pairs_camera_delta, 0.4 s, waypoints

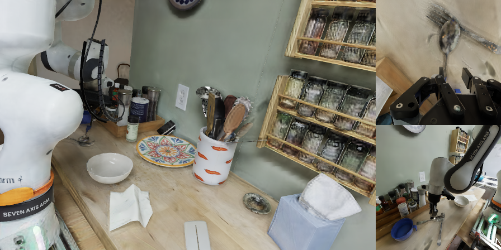R -429 -13 994, -33 82 47, -92 -18 -34, 39. Camera 495, 17 -91 -37

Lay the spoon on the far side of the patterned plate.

position x=-3 y=-2 z=+5 rotation rx=+0.2 ry=+0.5 rz=-0.2 grip=+1
